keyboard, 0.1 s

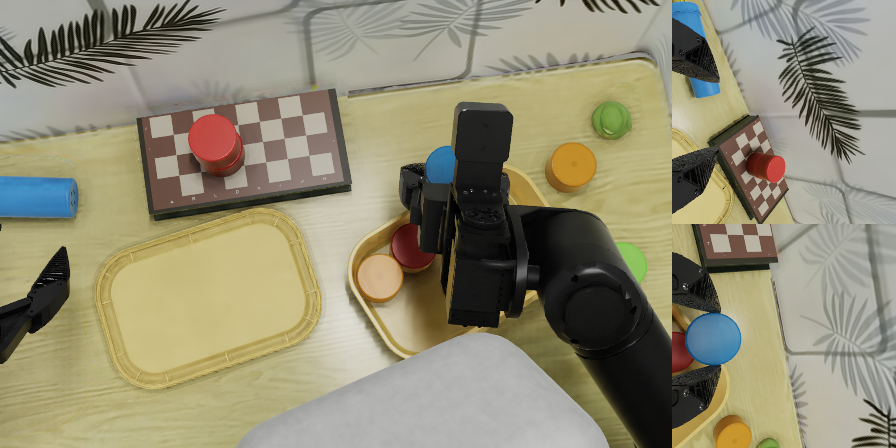R 124 996 263, 3 83 56, 100 1 -6, 53. L -303 922 172, 27 58 77, 94 0 -33, 65. Camera 1119, 0 98 20, 100 0 0

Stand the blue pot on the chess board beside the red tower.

R> a14 f1 w5 q3 x13
